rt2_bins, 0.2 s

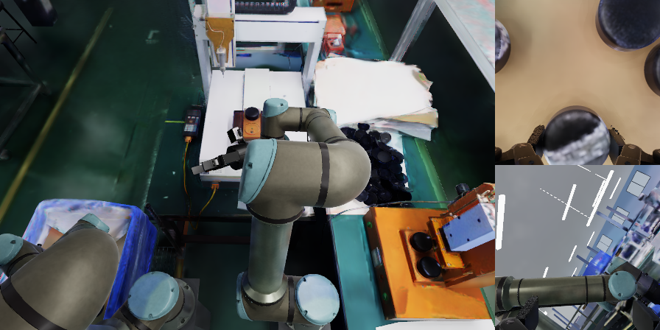R 303 115 335, -51 81 27, 33 48 -81, 88. L 74 547 17, 0 0 -100, 0 100 0, 62. Camera -107 -27 993, 54 0 -84, 2 -100 1

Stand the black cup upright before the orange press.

0 128 128 128 128 128 128 0 128 128 133 128 128 127 191
